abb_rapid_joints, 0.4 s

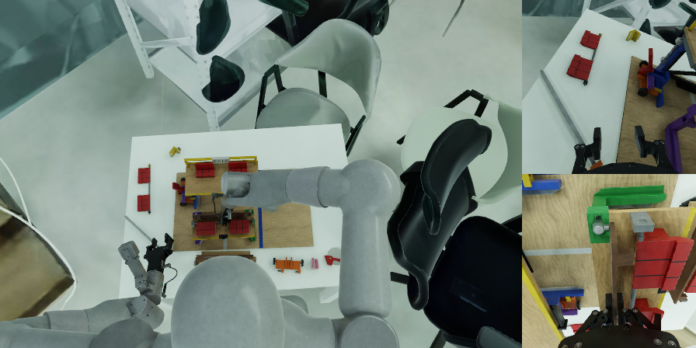R joints 101 7 -125 -84 -98 -40 -22, 394 63 115, 0 26 -97, -100 2 1, 4. L joints -39 70 112 -121 -75 -50 49, 336 267 72, 88 1 -47, 19 -92 35, 41. Camera 18 -35 1278, 40 -2 -92, -7 -100 -1
T_ROB_R: MoveAbsJ [101.5,7.0,-124.8,-84.2,-97.8,-39.9,-22.2], vmax, fine, tool0;
T_ROB_R: g_MoveTo 4.0;
T_ROB_L: MoveAbsJ [-39.2,70.3,111.5,-121.1,-74.7,-50.3,49.3], vmax, fine, tool0;
T_ROB_L: g_MoveTo 41.0;

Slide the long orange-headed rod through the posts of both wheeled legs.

T_ROB_R: MoveAbsJ [101.4,7.1,-124.7,-84.1,-97.9,-39.9,-22.3], vmax, fine, tool0;
T_ROB_R: g_MoveTo 0.0;
T_ROB_L: MoveAbsJ [-39.3,65.3,104.0,-127.2,-82.1,-41.4,69.0], vmax, fine, tool0;
T_ROB_L: g_MoveTo 41.4;
